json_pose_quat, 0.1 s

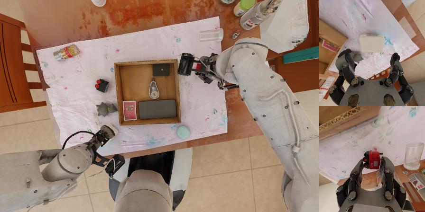R 534 -111 69, 0 18 -98, 100 -3 -1, 48. L 187 234 83, -2 -3 -100, -85 53 0, 104. Camera 444 44 706, -13 -2 -99, 18 -98 0
{"right": {"position": [0.534, -0.111, 0.069], "rotation": [0.064, -0.715, -0.693, -0.062], "gripper": 0.048}, "left": {"position": [0.187, 0.234, 0.083], "rotation": [0.016, 0.483, -0.876, 0.010], "gripper": 0.104}}

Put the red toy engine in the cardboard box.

{"right": {"position": [0.514, -0.078, 0.102], "rotation": [0.062, -0.699, -0.709, -0.063], "gripper": 0.005}, "left": {"rotation": [0.016, 0.483, -0.875, 0.010], "gripper": 0.105}}
